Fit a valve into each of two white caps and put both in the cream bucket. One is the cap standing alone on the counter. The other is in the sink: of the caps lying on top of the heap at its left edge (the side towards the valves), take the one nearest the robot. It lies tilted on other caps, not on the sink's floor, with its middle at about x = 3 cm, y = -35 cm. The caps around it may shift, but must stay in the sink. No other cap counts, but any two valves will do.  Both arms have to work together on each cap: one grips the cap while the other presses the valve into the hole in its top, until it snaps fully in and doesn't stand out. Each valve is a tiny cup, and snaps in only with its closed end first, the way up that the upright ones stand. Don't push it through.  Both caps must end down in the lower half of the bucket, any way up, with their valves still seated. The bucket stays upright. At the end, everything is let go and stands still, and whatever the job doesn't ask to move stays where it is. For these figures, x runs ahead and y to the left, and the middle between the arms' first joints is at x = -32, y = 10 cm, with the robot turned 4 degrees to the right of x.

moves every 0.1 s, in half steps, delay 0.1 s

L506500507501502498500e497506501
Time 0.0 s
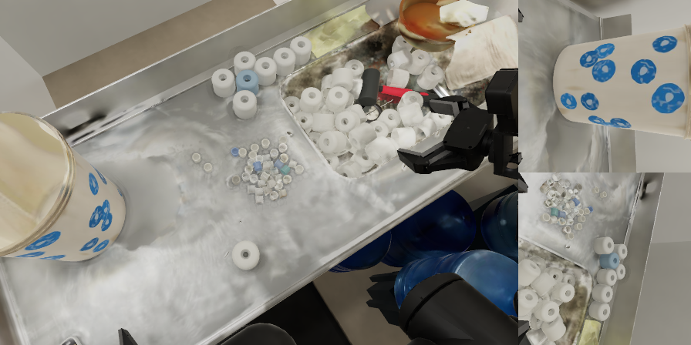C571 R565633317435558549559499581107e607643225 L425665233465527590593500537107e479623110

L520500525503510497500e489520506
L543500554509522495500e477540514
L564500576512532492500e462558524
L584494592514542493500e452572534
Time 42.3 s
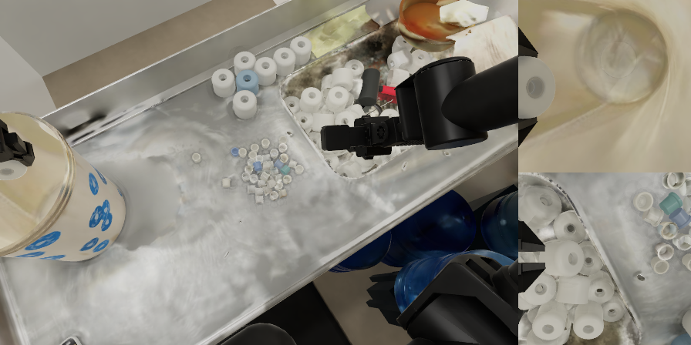C571 R554678331481592534493464593011e587547287 L393637301476597508408480466056e408573229

L508550497497504490490
L510562497498504488490
L509576493496504488490
L507552494497504492490
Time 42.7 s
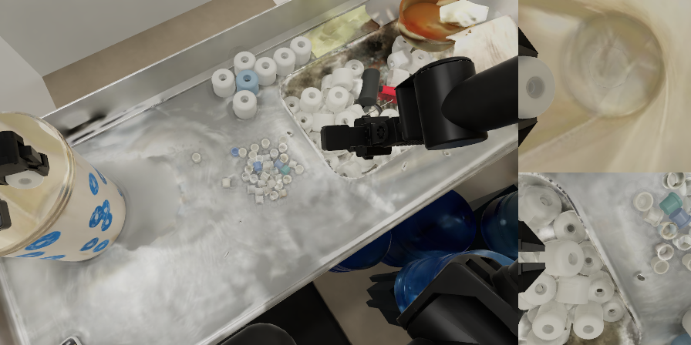C571 R554678331481592534493464593011e587547287 L393646301482598507406485468056e408578230

L509552495496504494490
L507562494496506494490
L508572490494508493490
L509550495495504496490
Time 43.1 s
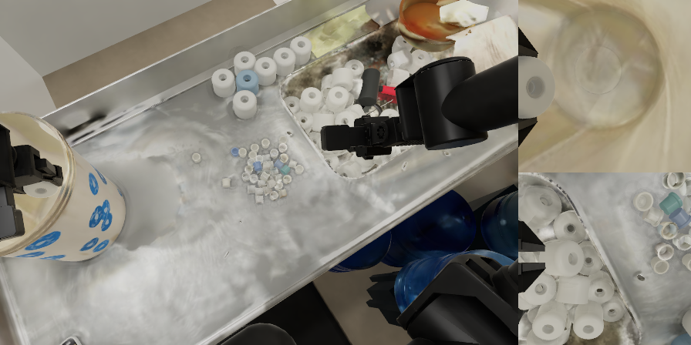C571 R554678331481592534493464593011e587547287 L394660299488599505405489472056e409585232

L507540494494504498490
L500540494496506499490e514504512
L501538492496504500490e511504509
L495526491494504504490
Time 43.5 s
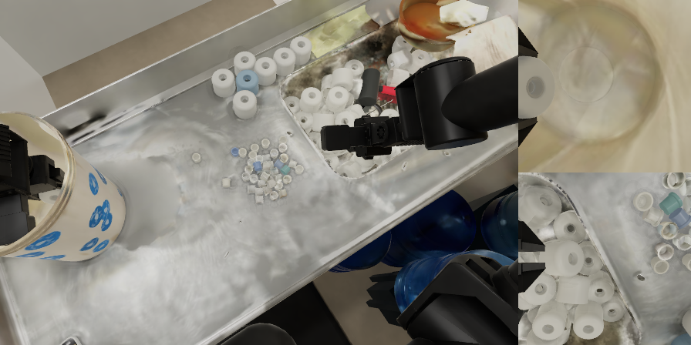C571 R554678331481592534493464593011e587547287 L395669298490599503403491476056e412588234

L499522497
L500520496
L500518496498502499490
L498516495
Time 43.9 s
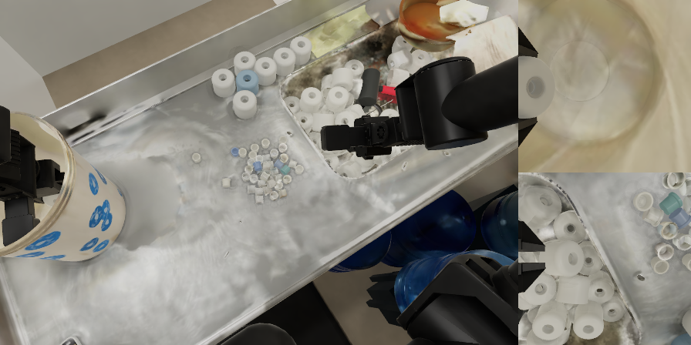C571 R554678331481592534493464593011e587547287 L395673298489599501403490477056e413589236

L500516496497502501490
L499516497
L501512498
L501506498
